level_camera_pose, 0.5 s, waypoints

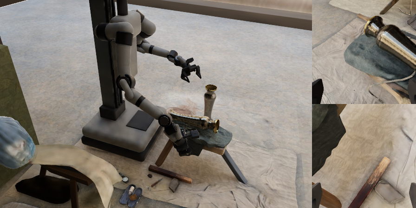R 171 1070 1130, 47 83 31, 19 25 -95, 87. L 255 889 1593, 40 35 -85, -92 14 -37, 84. Base. Camera 1372, 0 56 83, 100 0 0
R543768533547583531519525405087 L564722648540535415408514463084 B500500500

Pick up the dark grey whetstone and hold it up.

R540776523542585532538516409088 L565724640528537411404519478084
